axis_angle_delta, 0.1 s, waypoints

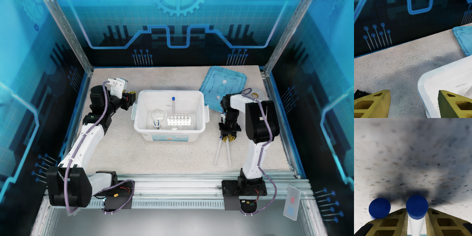R 243 -259 15, -43 0 -90, 0 -100 0, 14. L 380 225 251, 85 -39 -36, -42 -91 0, 43. Camera -165 2 959, 50 0 -87, 0 -100 0

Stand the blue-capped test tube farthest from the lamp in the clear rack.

right position: -0.8 -0.1 1.8; rotation: -0.69 0.67 0.29 0.3; gripper: 0.7
left position: 0.0 0.0 -0.1; rotation: 0.04 0.25 -0.97 0.6; gripper: 4.3
